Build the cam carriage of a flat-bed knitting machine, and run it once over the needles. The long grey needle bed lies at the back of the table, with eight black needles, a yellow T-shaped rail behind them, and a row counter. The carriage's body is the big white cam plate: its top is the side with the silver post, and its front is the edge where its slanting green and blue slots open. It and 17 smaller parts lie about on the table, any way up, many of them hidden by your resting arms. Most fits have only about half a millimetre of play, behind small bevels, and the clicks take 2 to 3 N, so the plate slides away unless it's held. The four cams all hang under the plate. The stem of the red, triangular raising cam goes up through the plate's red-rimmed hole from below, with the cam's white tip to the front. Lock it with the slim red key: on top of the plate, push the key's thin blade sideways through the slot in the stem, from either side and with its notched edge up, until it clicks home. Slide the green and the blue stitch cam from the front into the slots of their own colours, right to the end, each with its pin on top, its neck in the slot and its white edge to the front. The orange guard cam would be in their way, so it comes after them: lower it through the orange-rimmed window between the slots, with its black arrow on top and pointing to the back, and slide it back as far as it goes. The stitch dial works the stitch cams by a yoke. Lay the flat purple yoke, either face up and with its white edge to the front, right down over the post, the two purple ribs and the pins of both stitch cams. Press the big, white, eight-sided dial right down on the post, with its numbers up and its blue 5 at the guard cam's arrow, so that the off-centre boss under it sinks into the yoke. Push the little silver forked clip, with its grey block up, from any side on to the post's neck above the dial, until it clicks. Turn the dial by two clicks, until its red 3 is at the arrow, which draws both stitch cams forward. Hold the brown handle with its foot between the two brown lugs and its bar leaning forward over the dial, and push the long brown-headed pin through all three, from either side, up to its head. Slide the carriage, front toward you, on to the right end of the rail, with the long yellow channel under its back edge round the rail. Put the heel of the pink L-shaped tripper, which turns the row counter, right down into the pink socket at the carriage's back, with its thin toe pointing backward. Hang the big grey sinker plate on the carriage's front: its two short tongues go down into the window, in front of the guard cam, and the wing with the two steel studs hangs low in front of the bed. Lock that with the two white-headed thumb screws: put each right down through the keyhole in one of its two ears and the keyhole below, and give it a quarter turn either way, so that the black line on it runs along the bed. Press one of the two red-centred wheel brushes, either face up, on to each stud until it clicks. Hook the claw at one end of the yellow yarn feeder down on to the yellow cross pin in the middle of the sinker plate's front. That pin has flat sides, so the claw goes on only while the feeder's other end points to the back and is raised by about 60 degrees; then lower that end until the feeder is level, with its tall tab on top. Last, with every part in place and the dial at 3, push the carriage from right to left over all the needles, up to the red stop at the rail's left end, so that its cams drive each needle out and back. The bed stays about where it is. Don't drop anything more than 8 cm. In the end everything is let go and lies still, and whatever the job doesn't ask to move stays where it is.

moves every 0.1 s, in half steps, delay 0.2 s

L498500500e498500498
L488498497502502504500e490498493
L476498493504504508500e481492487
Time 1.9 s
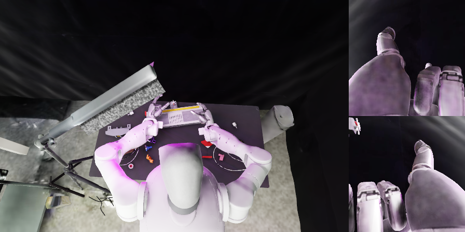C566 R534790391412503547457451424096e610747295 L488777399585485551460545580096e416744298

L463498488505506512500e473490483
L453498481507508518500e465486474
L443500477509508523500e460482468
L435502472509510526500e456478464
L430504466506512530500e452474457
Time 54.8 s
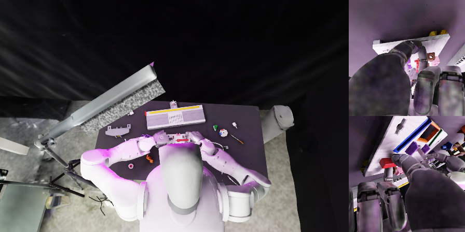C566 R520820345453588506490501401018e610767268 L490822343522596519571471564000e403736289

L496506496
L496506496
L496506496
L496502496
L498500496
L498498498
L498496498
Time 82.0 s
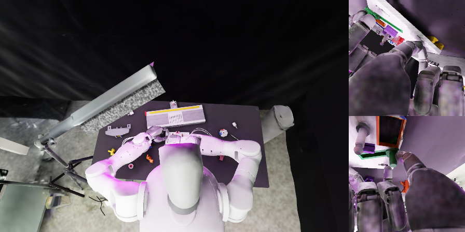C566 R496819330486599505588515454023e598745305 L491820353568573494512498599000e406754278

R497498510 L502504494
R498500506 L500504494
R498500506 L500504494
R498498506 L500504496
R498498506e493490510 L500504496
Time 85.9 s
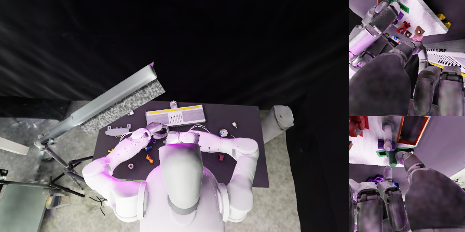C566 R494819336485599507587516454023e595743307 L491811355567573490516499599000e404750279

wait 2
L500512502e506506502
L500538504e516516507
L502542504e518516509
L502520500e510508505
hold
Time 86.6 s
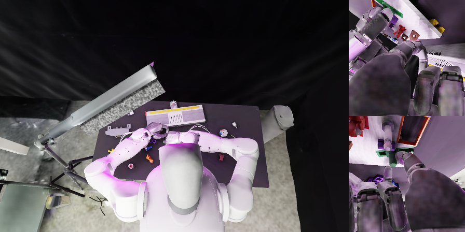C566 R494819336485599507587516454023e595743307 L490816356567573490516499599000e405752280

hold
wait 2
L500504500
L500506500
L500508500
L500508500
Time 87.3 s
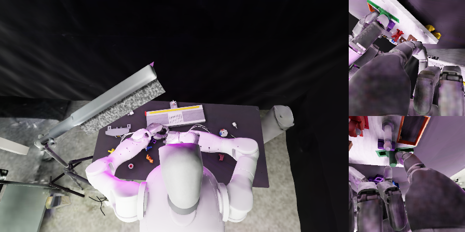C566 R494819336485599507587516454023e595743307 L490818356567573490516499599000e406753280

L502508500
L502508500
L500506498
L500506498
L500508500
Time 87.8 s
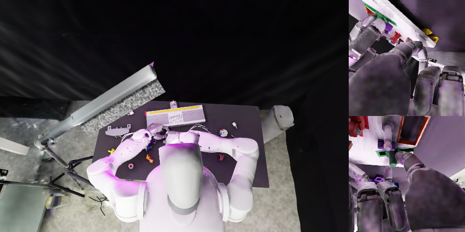C566 R494819336485599507587516454023e595743307 L491820356567573490516499599000e407754280

L500504500
L500504500
L500508500
L500506500
L500506498
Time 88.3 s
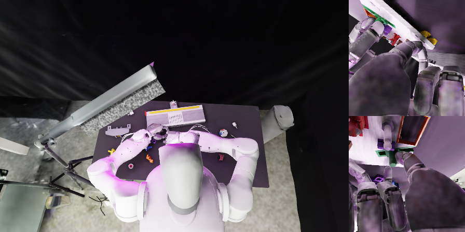C566 R494819336485599507587516454023e595743307 L491820356568573490517498599000e408754280

L498506498
L498506498
L498506498
L498506498
L498506498
L498506498
L498506498
L498506498
L498506498
L498506498
L498506498
R500496494502498500500 L498506498
R503492490 L498506498
R502496494506494498500 L498506498
R502500496508490496500 L498506498
R498500496508490496500 L498506498
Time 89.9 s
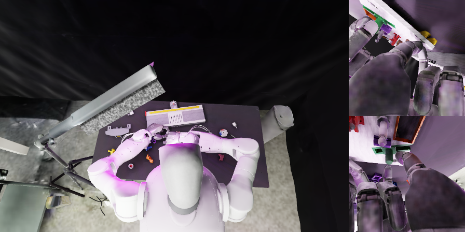C566 R494818335485599508588517456023e596743307 L491820356568573490517498599000e408754281

R498500496508490496500 L498506498
R498500496508490496500 L498506498
R498500496508490496500 L498506498
R498500496510488499500e491474516 L498506498
R500500496510488499500e491470518 L498506498
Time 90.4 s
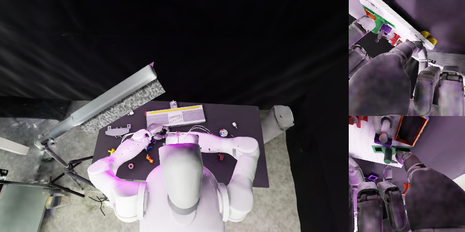C566 R494818334488598515592517465023e595741309 L491820356568573490517498599000e408754281

R500498498508490496500 L498506498
R498500496508490496500 L498506498
R498500496508490496500 L498506498
R498500496508488496500e487472515 L498506498
R498500496510488499500e483466517 L498506498
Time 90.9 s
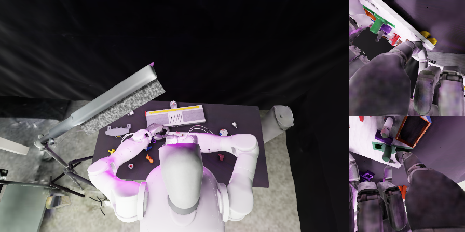C566 R494818334489597522596517476023e593736311 L491820356568573490517498599000e408754281

R498498498510490499500 L498506498
R498502502506494498500 L498506498
R498504508 L498506498
R498504508e481478513 L498506498
R498502508e477472515 L498506498
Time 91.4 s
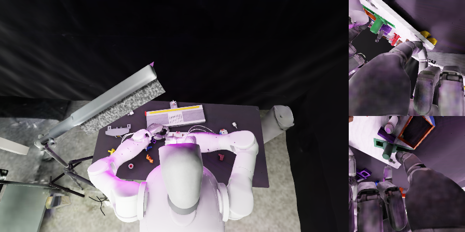C566 R494818334488595528598516485023e590731314 L491820356568573490517498599000e408754281

R495498510 L498506498
R498500508 L498506498
R498500508 L498506498
R498500506 L498506498
R496500506e486484507 L498506498
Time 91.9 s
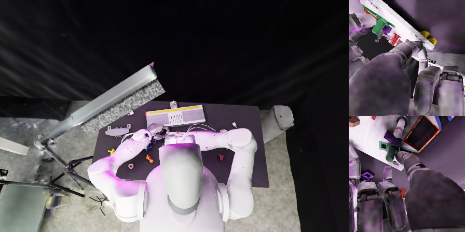C566 R493819336488595528598516486023e587728316 L491820356568573490517498599000e408754281

R496500506e483480509 L498506498
R498498504 L498506498
R500500504 L498506498
R498500506 L498506498
R498500506 L498506498
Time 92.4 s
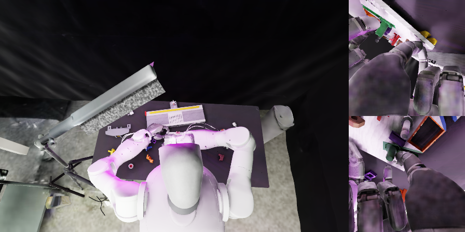C566 R493819337488595528598516486023e584726317 L491820356568573490517498599000e408754281

R498500506 L498506498
R498500508e488490505 L498506498
R497498510e488488505 L498506496
R498498508 L498506496
R500498506 L500506496
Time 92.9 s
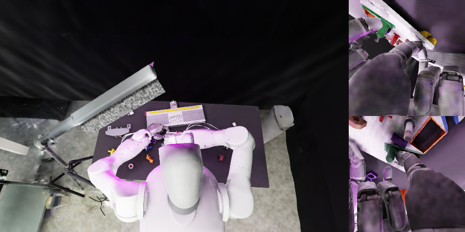C566 R492819338488596527598516486023e583725317 L491820357568573490516498599000e408754281

R500498506 L500506494
R500498506 L500506494
R500498506 L500506494
R500498504 L500506494
R500498504 L500506494
R500498506 L500506494
R500498506 L500506494
R500498504 L500506494
R500498504 L500506494
R500498506 L500506494
R500498506 L500506494
R500488500e504492500 L500506494
R502466492e514478499 L500506494
R503462490e516476499 L500506494
R502482494e508488498 L500506494
R502496498 L500506494
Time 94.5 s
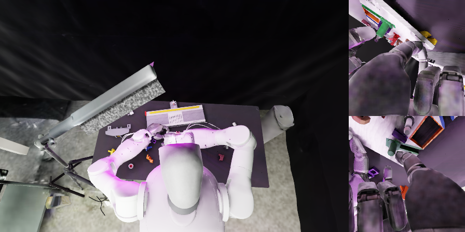C566 R492814338488595528598516486023e584722317 L491820357568573491516498599000e408754281

L500506494
L500506496
L500506496
L500506494
L500506494
L498506496
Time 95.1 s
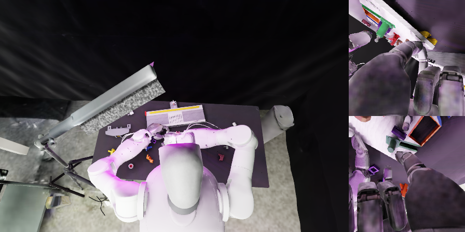C566 R492813337488595528598516486023e585720317 L491820357568573490516498599000e408754281

L498506496
L500506496
L500506496
L498506496
L498506496
L500506496
L500506496
L498506496
L498506496
L498506496
L500506496
L500494496
L498482496
L498474498
L498484500
L498496502
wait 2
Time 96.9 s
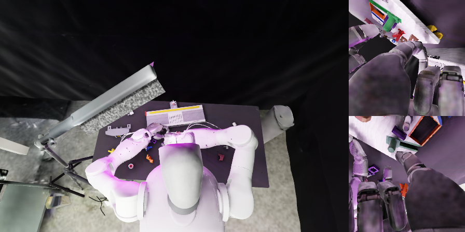C566 R493813337488595528598516486023e585720317 L491817356567573489517499599000e406752280

hold
R500488496e504492500
R505466490e516480497
R504460492e520480495
R502478498e510490497
R500496500
hold
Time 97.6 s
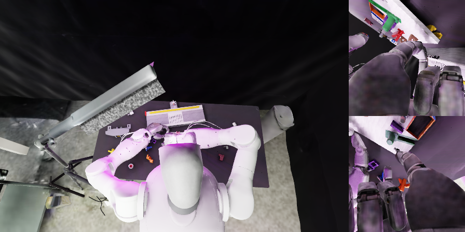C566 R493807336488595528598516486023e588718317 L491817356567573489517499599000e406752280

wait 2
R502496500498502502500e508506496
R506486506489514509500e533524486
R517474517481530519500e564546469
R541468528477540523500e585558450
R568468542475546523500e594560433
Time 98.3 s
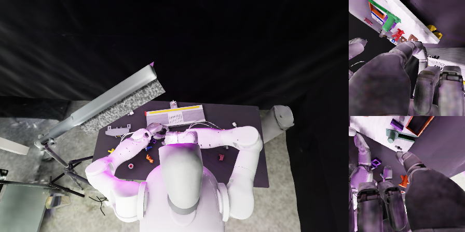C566 R494805337485596524595521477023e593721314 L491817356567573489516499599000e406752280

R592472547477548521500e592552423
R604480544481544515500e580536420
R594488535485536509500e560522433
R563494519492522504500e534512458
R526498505498508500500e513504483
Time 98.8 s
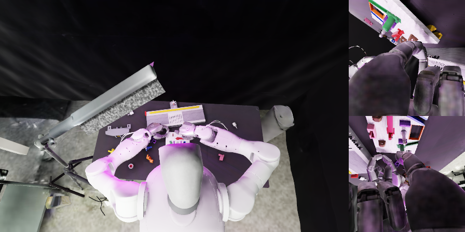C566 R514797347475596513573528438023e614733298 L490817356567573489516499599000e406752280

R504500500
hold
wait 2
L504496498504506502500e500494504
L512486493512516509500e495482516
L519476485519530515500e493464528
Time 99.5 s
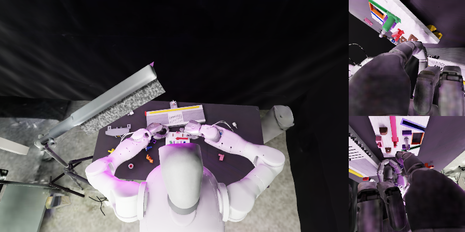C566 R519797348475596512569527433023e618735293 L491817356567573489517499598000e406751281

L515470479525540521500e490450536
L507470474529544526500e486440535
L494474470531544528500e486434531
L480480471527542527500e485432523
L471486474521536523500e487440517
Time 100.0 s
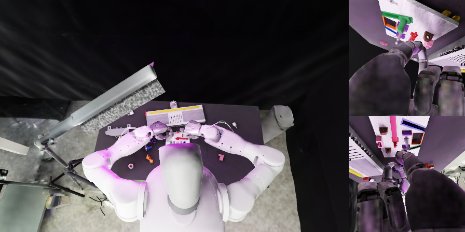C566 R519797348475596512569527433023e618735293 L494811350548587487549486586000e404741288

L473490481517528519500e489452509
L481494487511516513500e494472504
L492496496504506504500e498490500
hold
hold
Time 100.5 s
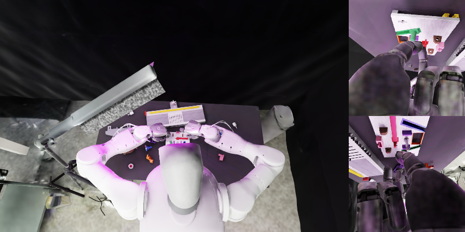C566 R519797348475596512569527433023e618735293 L488808344530595491571484568000e401729291

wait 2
L496504496502502502500e500496500
L485510489506512508500e500484504
L465514484511522517500e498468508
L447518477515530523500e496456508
L431518474517534527500e496448506
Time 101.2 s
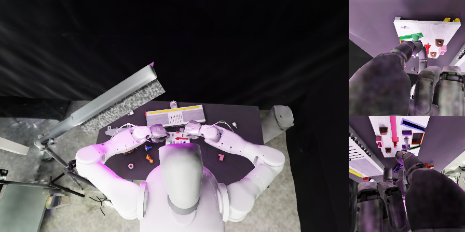C566 R519797348475596512569527433023e618735293 L486810342525597492577486563000e401726292

L417516474514534529500e496444502
L409514475512532529500e494446498
L413508479509528526500e496452494
L431504482505522520500e496462494
L458502490503514512500e498478496
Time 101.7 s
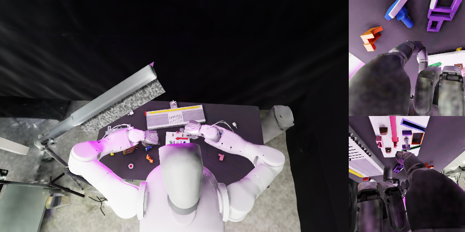C566 R519797348475596512569527433023e618735293 L465815335498600500593502536000e400713292

L484500497502504504500e498492498
hold
hold
hold
hold
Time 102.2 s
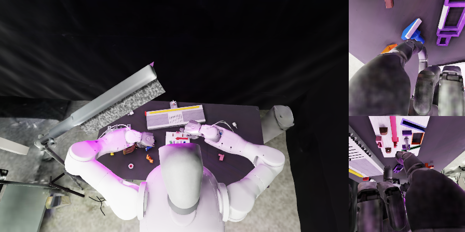C566 R519797348475596512569527433023e618735293 L457816333490599503596509528000e400709292

L498504500500502500516
L498508500500502498516
L498508498500502498529
L500508500500502500519e517486521
L500510500500502500526e523482525
L500508502500502500518
L498510500500502500522
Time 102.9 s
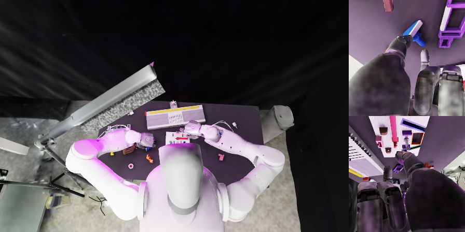C566 R519797348475596512569527433023e618735293 L457817333492600503596507527034e402708294

L494512498500502502515
L492516494498500504508e515492517
L492518492e519492521
L500516496
L500506502
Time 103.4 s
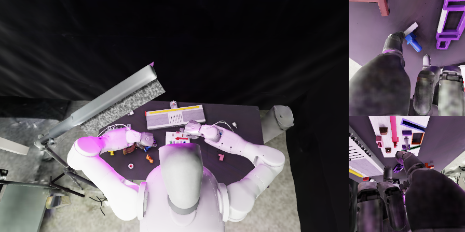C566 R519797348475596512569527433023e618735293 L457819333491600503596507526060e404706297

L500506500
L500506500
L500508500e513494513
L500508500e515494515
L500506502
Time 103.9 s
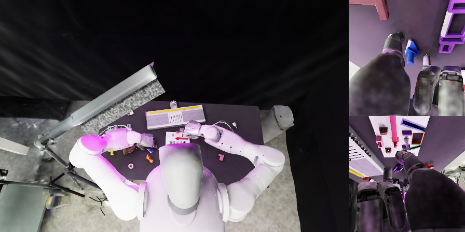C566 R519797348475596512569527433023e618735293 L456821333491600502596508526060e406707299

L500508502
L500506500
L500502500500502498460
L500500500500502498460
L500500500500500500464
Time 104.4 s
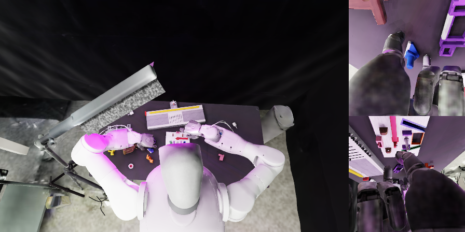C566 R519797348475596512569527433023e618735293 L456823333492600503596508526048e408707301

L500500500500500500483
hold
Le506494504
Le506494504
hold
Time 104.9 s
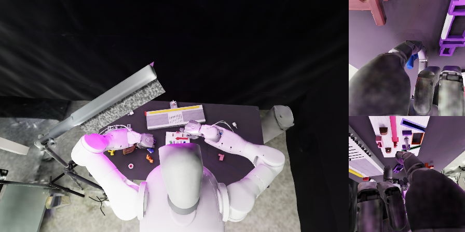C566 R519797348475596512569527433023e618735293 L456823333492600503596507526000e408707301

hold
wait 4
L500500500500500500540
L500500500500500500540
L500500500500500500540
L500500500500500500526
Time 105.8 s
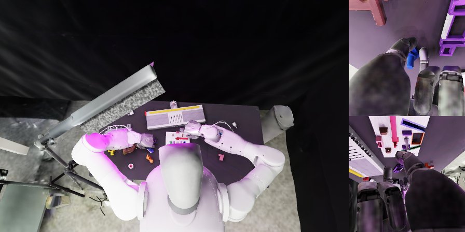C566 R519797348475596512569527433023e618735293 L456823333492600503596507526025e409706301

L500500500500500500515
L500500500500500500505
hold
hold
hold
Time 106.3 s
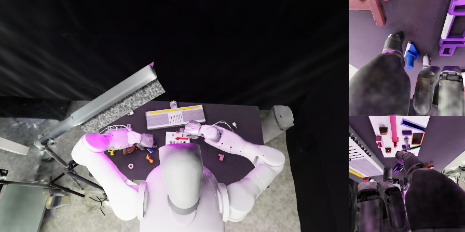C566 R519797348475596512569527433023e618735293 L456823333492600503596507526059e409706301

L502488500
L502476498
L502472498
L502472500
L502472500
L500484500
Le508490504
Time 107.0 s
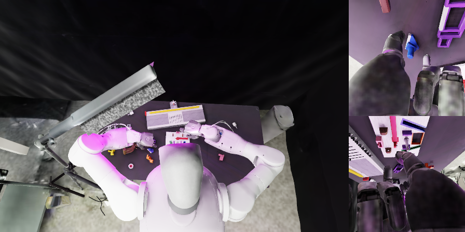C566 R519797348475596512569527433023e618735293 L457817333492600503596507525059e407702299

Le508492506
hold
hold
hold
L509496486496512494500e502502502
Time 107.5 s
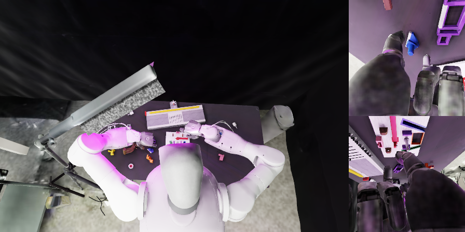C566 R519797348475596512569527433023e618735293 L457815333492600503596507526059e408700299

L524488465491536483500e502508504
L522488463491542481500e504510506
L509494482497520490500e502506504
hold
hold
hold
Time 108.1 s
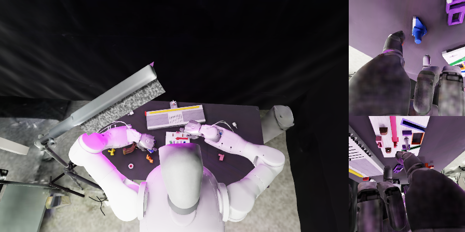C566 R519797348475596512569527433023e618735293 L461813327502600498600498504059e408702300

hold
L500504500500500500489
L500510500500500500489
L500512500500500500483
L500510500500500500489e521494517
L500506500e523490517
